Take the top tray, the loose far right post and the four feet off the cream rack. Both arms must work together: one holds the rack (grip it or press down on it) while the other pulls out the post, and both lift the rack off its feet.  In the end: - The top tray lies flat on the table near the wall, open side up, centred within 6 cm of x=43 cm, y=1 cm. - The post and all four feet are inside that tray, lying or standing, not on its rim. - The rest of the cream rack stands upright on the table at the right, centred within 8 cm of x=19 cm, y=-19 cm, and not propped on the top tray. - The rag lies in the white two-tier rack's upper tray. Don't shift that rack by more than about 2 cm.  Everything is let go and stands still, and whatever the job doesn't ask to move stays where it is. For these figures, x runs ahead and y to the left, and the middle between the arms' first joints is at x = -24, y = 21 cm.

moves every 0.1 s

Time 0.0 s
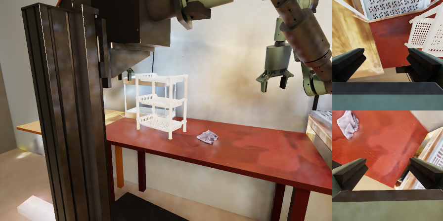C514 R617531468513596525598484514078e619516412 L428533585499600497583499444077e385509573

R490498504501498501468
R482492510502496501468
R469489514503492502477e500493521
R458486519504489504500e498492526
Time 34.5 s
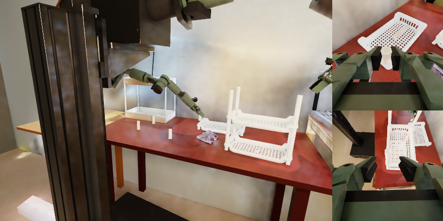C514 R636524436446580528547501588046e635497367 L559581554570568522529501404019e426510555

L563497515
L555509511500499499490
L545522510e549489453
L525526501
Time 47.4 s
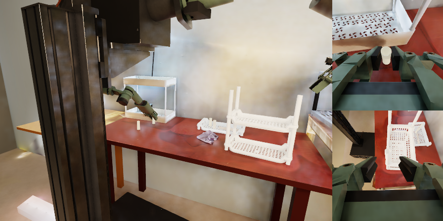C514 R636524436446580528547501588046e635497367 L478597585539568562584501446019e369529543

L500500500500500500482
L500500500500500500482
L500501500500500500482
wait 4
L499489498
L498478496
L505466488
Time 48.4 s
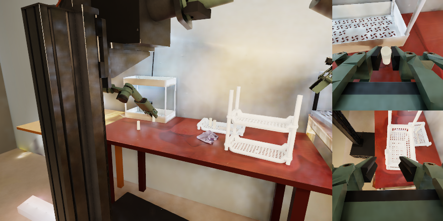C514 R636524436446580528547501588046e635497367 L478590583539569562584501446019e370529542

L512457480
L531470470
L546486463
L555494462500502499490
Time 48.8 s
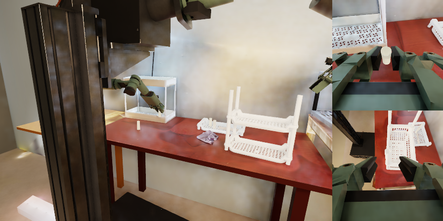C514 R636524436446580528547501588046e635497367 L492580570539569561584500446019e385532538

L558497465500504499490
L561498471500508500490
L563498476500510500490
L564498482500513499490
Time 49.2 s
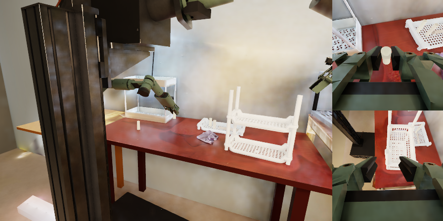C514 R636524436446580528547501588046e635497367 L517580559546568556577501436019e405531535

L566499486500515500490
L565498488500515500490
L565498489500516499490
L566497489500516499490e541473515
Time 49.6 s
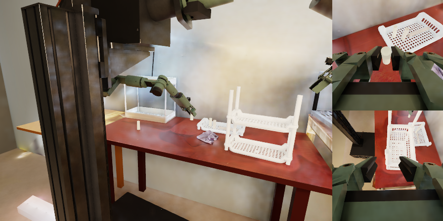C514 R636524436446580528547501588046e635497367 L545581554558569544560501420019e422523538

L566497490500516499490e544469513
L567496490501516500490
L566497490500516500490
L559508491500514499490
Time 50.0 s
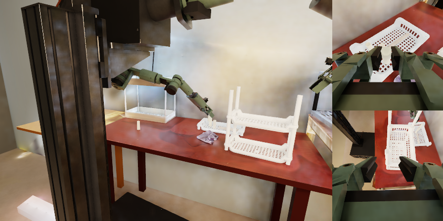C514 R636524436446580528547501588046e635497367 L573581549567569529539501408018e440511539

L554518491500513499490
L529526494500507500490e531484472
L509529500e517494474
L500524500
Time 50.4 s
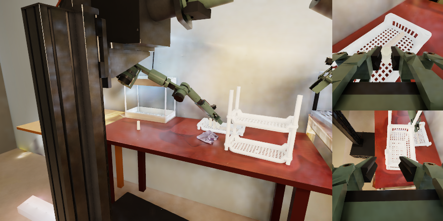C514 R636524436446580528547501588046e635497367 L583592547569568523530501405018e452506528

L500515496
L500508498
hold
hold
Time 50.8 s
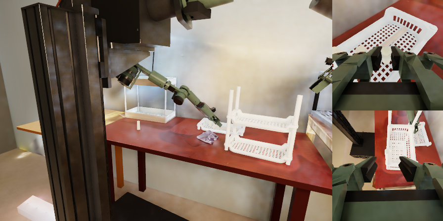C514 R636524436446580528547501588046e635497367 L583596547569568523530501405018e453506525

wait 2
L500500500500500500516
L500500500500500500516
L500500500500500500515
L500500500500500500505
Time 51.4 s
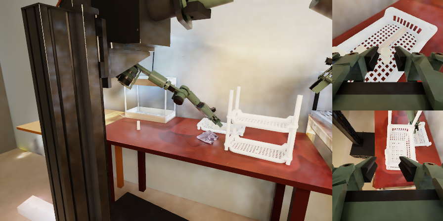C514 R636524436446580528547501588046e635497367 L583596547569568523530501405032e453506525

hold
hold
hold
L496490499
L492481497
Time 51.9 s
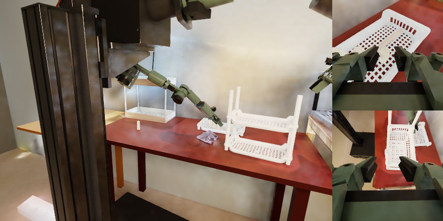C514 R636524436446580528547501588046e635497367 L582593545570568522529501404032e450506530

L480469500
L472460498
L456471502500500500514e460502550
L442483504500500500514e450507546
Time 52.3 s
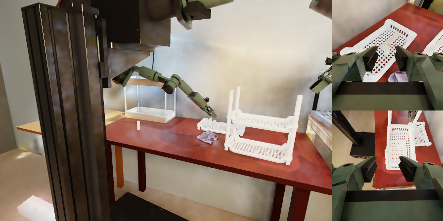C514 R636524436446580528547501588046e635497367 L568579543570568521529500404039e436508549

L436495504501501500511
L436501505
L436502506
L436502503
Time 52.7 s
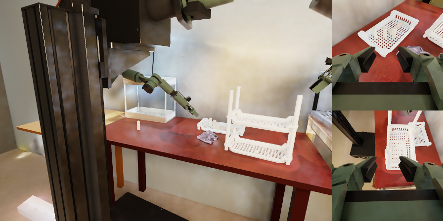C514 R636524436446580528547501588046e635497367 L541578545570568521528501404045e412513560

L435503505
L435504504499500501500
L435503505
L436503505500501500500e433503500
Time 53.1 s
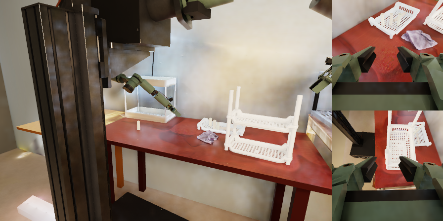C514 R636524436446580528547501588046e635497367 L514579546570568520528500404045e386515564

L436503504e431500496
L434505504
L435503503
L435503503
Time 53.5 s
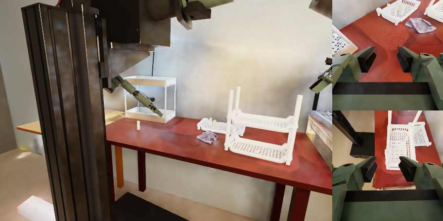C514 R636524436446580528547501588046e635497367 L487579547571568520527500404045e357511563

L435503503500501501500
L434504503
L434503503e433470479
L434503502501501500500e435466475
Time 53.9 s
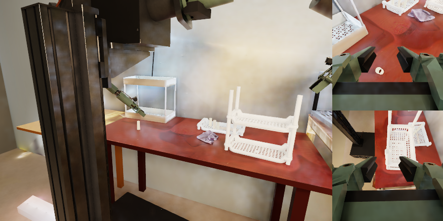C514 R636524436446580528547501588046e635497367 L460579549571568519526500404045e331500557

L440508502
L445513503
L473517503
L497522503
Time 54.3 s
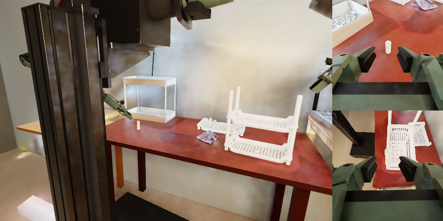C514 R636524436446580528547501588046e635497367 L443586550571568519526500403045e316491549

L505512503
L502502501
hold
hold
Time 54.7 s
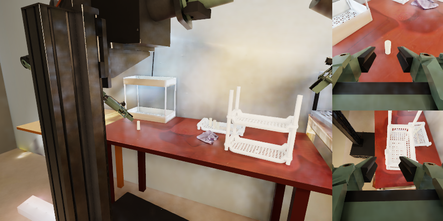C514 R636524436446580528547501588046e635497367 L445587551571568519526500403045e318494549

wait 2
L509507502500501500495
L517513503500501501495
L521515504500500500495
L522516505
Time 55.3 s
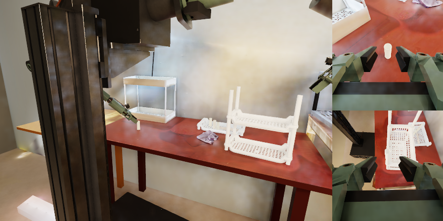C514 R636524436446580528547501588046e635497367 L451593552571568519525501403039e323499551

L518514504
L515512503
L508506502500500500461
L503501500500500500461
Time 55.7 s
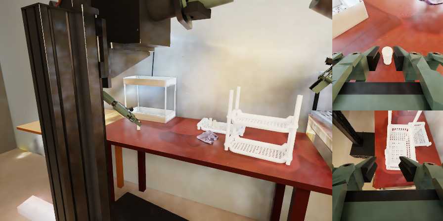C514 R636524436446580528547501588046e635497367 L456597553571568519526500403023e328504551

L500500500500500500473
L500500500500500500483
L500500500500500500483
L500500500500500500483
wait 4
L498491499
L496481499
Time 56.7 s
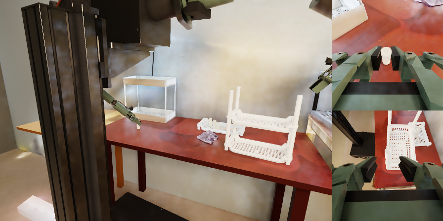C514 R636524436446580528547501588046e635497367 L456594553571568519525500403018e328502553

L503467499
L511458499
L533469498
L552486501
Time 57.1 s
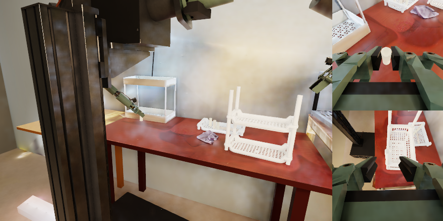C514 R636524436446580528547501588046e635497367 L464581553570568519525501403018e335500560

L561494501500499500490
L563496500
L564498499e559526504
L564498499499499499490e559523500
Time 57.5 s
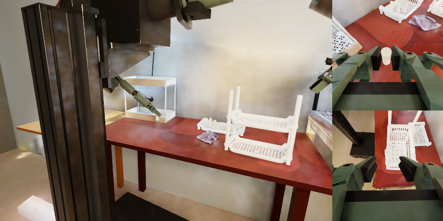C514 R636524436446580528547501588046e635497367 L491581552570569519526501404018e360510565

L563498499
L563497499
L562498498
L563497499501499500490
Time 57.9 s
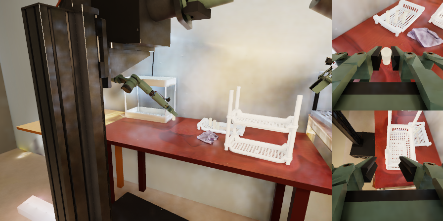C514 R636524436446580528547501588046e635497367 L517580553570568520528500404018e386515565

L563497499
L564497498
L562498499500499499490e555498484
L562498498e555497480
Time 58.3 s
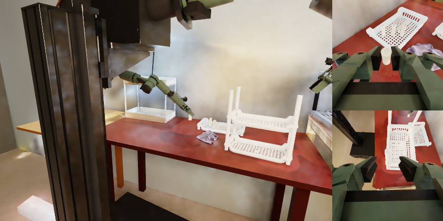C514 R636524436446580528547501588046e635497367 L543581553570568522529501404018e411514560

L562499497
L562498497
L553511497
L543523498500499500490
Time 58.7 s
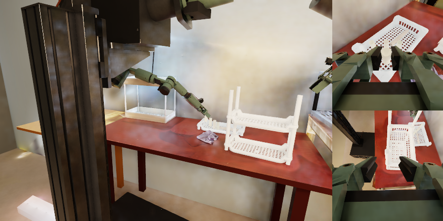C514 R636524436446580528547501588046e635497367 L566584553570568523530501405018e432510550

L522528496
L507526496
L501521497
L500516499
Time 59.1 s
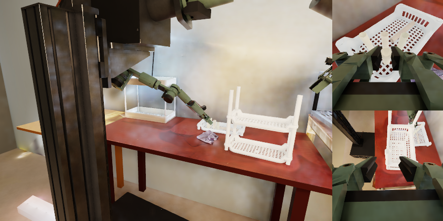C514 R636524436446580528547501588046e635497367 L570594553569568523531501405018e438512542

L500507499
hold
hold
hold
L500500500500500500516
